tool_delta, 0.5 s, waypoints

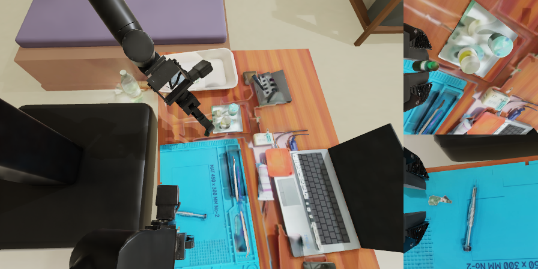R -76 654 -56, 0 100 0, 100 -1 -1, 34. L 21 649 310, 51 83 -23, 46 -49 -74, 18. Camera 714, 0 92 39, 100 0 0

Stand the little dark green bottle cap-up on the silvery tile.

R500500500500500500501 L525490500504521537487
